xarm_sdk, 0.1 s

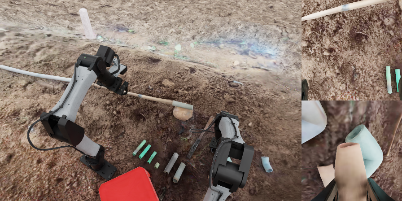R 347 -254 440, -8 -35 -93, 3 -94 35, 33. L 278 313 670, 45 1 -89, 2 -100 -1, 98. Camera -143 -142 1254, 56 35 -75, 53 -85 0
right.set_servo_cartesian([346.6, -254.2, 439.7, 159.6, 5.1, 0.1])
right.set_gripper_position(285)
left.set_servo_cartesian([278.4, 312.9, 670.5, -179.6, -26.6, 1.0])
left.set_gripper_position(847)

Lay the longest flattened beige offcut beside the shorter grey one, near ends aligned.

right.set_servo_cartesian([327.8, -224.6, 477.0, 166.3, -0.1, 0.3])
right.set_gripper_position(228)
left.set_servo_cartesian([278.4, 312.6, 670.8, -179.7, -26.7, 1.0])
left.set_gripper_position(850)
